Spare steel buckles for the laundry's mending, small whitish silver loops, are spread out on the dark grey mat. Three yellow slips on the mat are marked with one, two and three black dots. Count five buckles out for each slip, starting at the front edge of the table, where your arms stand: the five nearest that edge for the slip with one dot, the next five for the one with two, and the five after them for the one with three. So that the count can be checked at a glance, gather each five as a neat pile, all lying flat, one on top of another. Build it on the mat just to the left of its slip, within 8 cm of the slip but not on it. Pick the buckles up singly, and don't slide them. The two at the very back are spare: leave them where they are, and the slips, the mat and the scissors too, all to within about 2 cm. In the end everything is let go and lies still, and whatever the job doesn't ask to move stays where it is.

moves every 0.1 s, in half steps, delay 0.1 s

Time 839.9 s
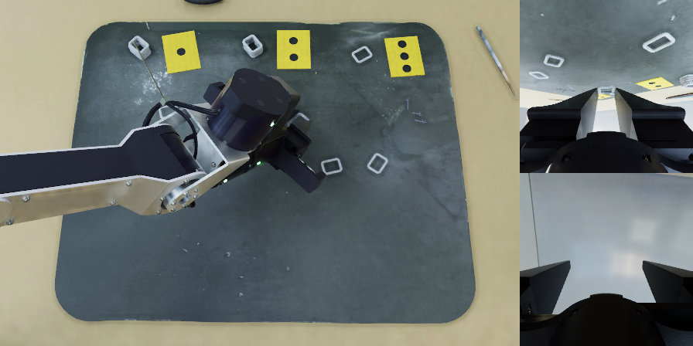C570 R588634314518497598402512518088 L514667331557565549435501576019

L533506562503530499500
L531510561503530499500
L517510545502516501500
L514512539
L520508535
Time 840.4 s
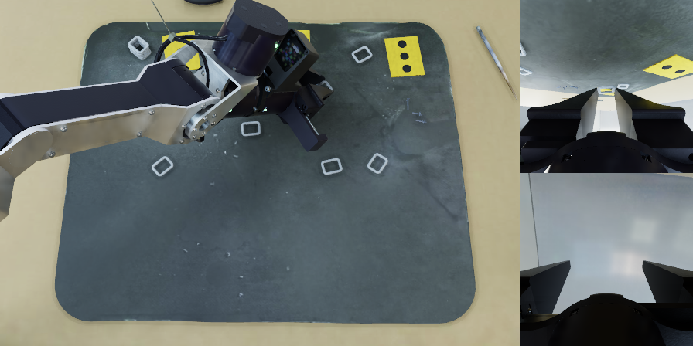C570 R588634314518497598402512518088 L520669342567565536451501587019

L524506532
L519506528
L515506523
L512506520
L509504518
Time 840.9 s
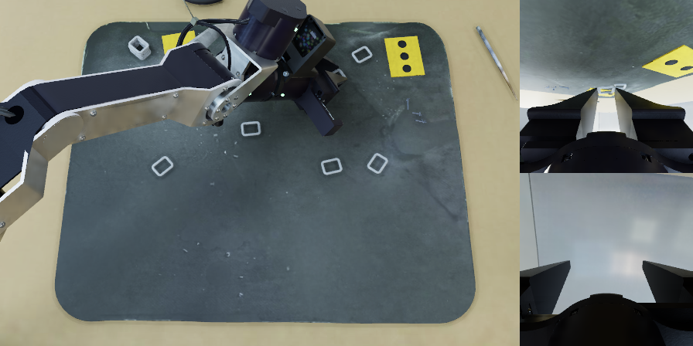C570 R588634314518497598402512518088 L525671346567565536452501588019

L509502518
L508500520
L508500520
L503500515
L499500511
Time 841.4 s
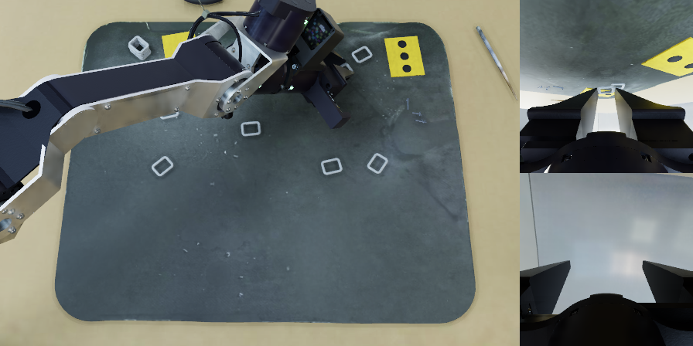C570 R588634314518497598402512518088 L527672348567565536452501588019

L498498508
L498496508
L498496508
L498496508
L499496506
L498496504
hold
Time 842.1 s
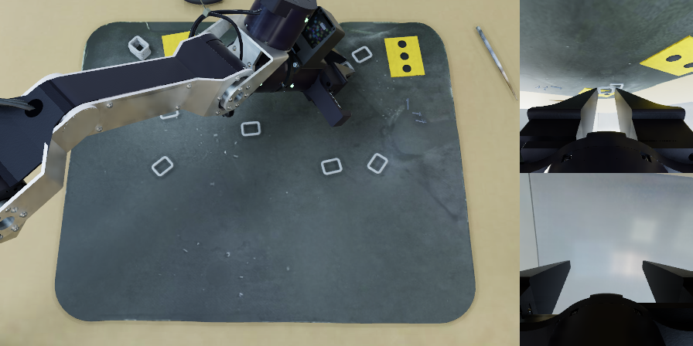C570 R588634314518497598402512518088 L527672349567565536452501587019

hold
L518502523
L537506542
L540512545
L530524533
L516528517499500502507
L508524506
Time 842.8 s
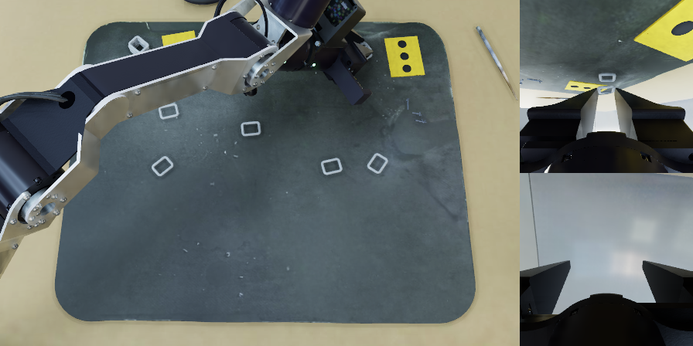C570 R588634314518497598402512518088 L535673357567564537451500587019

L502514501499500502514
L500504500500500500512
L500500500500500500506
hold
L500486500
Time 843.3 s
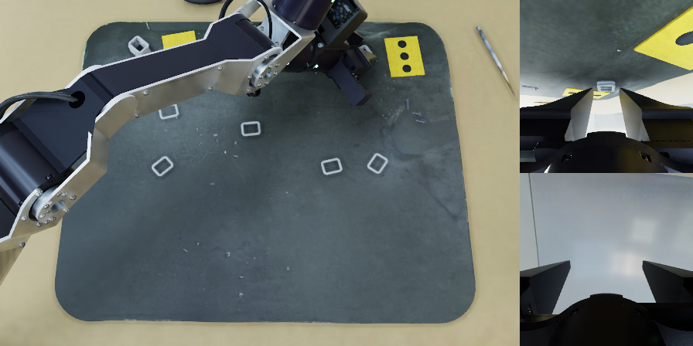C570 R588634314518497598402512518088 L535674357567565537451500587030

L500474500
L481462488500498500500
L463450476501496498500
L445454467502494496500
L436468463501492498500
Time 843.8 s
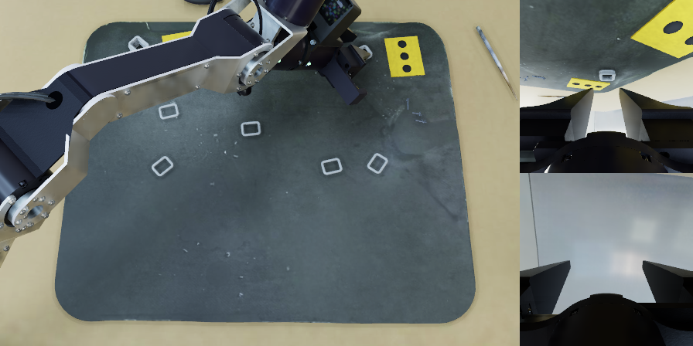C570 R588634314518497598402512518088 L529668354566564538450500587030

L433480459500492500505
L434484457501494498505
L434486457499494497500
L432490458498492499500
L433490459500492500500
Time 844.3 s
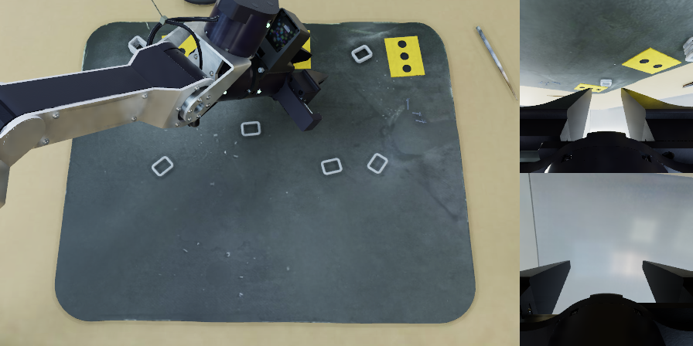C570 R588634314518497598402512518088 L514667344564565541445500584034

L433492459501494498500
L434494457501494498500
L432496458499494497500
L434496457499492497500
L433498459499492497500
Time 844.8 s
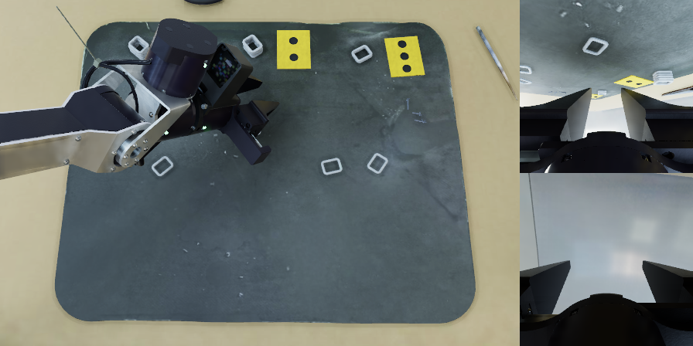C570 R588634314518497598402512518088 L498667335562565545441500581034

L434500457501494498500
L434500457501494498500
L434500457500494500500
L433502459500492500500
L435502460501492498500
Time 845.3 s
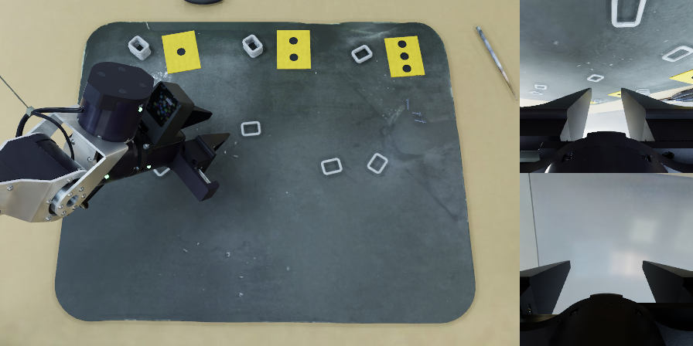C570 R588634314518497598402512518088 L483668325559565547437500578034

L439504462501494498500
L459502474
L468500479
L471502478
L469504477
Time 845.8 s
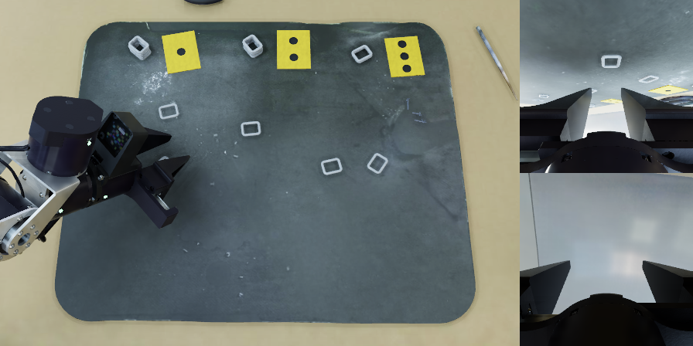C570 R588634314518497598402512518088 L473670319557565550435500576034

L476502481
L480500485
L486500488
L488500489
L488500489
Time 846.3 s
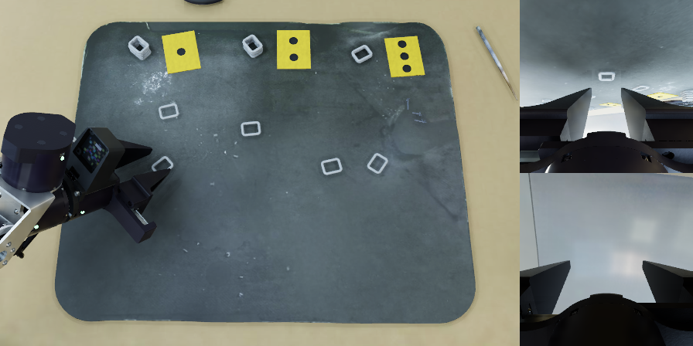C570 R588634314518497598402512518088 L468671316557565550434500576034

L488500489
L489502487
L494500490
L498498495
L501498498
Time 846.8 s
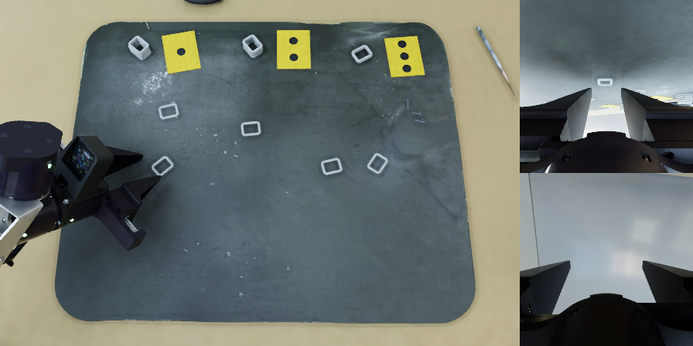C570 R588634314518497598402512518088 L465671314557565550434500575034

hold
L502498496
L502498496
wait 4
L513512509
L527524518
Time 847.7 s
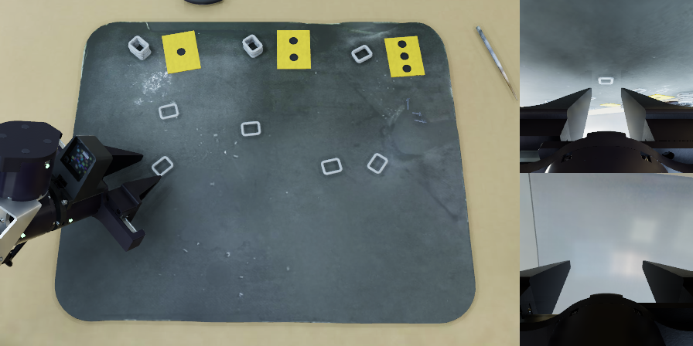C570 R588634314518497598402512518088 L466671315558564550435500576034

L520534515
L510532507
L501518503499496502478
L499508502499496502478
L500506500497498501488
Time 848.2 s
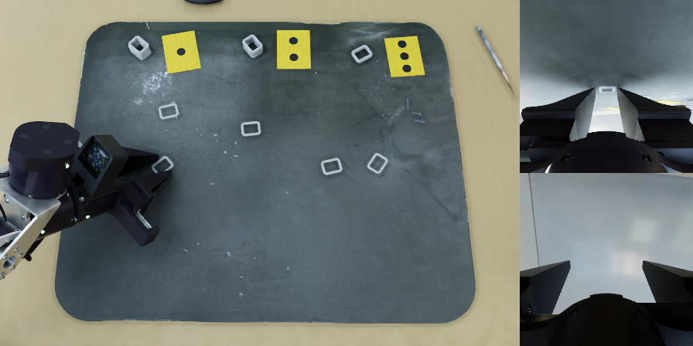C570 R588634314518497598402512518088 L469675317559563550435500576018

L499504502497498501494
L499490502499500502494
L498478499499500502494
L517462511500502500504
L538446526503504499500
